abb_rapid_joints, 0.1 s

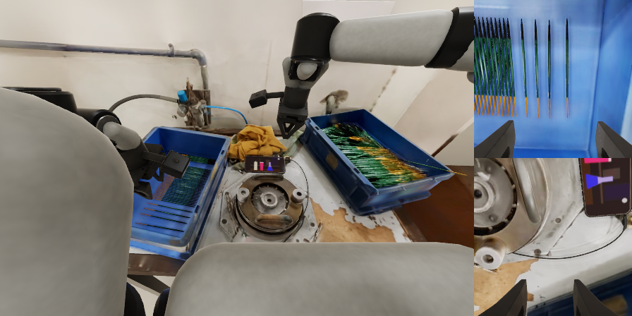R joints -86 37 -72 -108 23 73 -64, 465 -79 251, 0 0 -100, 97 -24 0, 28. L joints -59 111 -64 -149 2 16 -65, 306 255 214, -1 -7 -100, -98 20 0, 49. Torso joints 679. Base. Camera 62 61 561, 70 0 -72, 0 -100 0
T_ROB_R: MoveAbsJ [-85.9,37.0,-71.5,-107.5,23.4,73.3,-63.6], vmax, fine, tool0;
T_ROB_R: g_MoveTo 27.8;
T_ROB_L: MoveAbsJ [-59.4,110.7,-64.1,-149.2,1.6,15.7,-65.4], vmax, fine, tool0;
T_ROB_L: g_MoveTo 48.8;
Set_torso [678.7];
Set_base [0.0,0.0,0.0];

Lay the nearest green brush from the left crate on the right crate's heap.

T_ROB_R: g_MoveTo 27.1;
T_ROB_L: g_MoveTo 50.2;
Set_base [9.9,0.1,0.0];
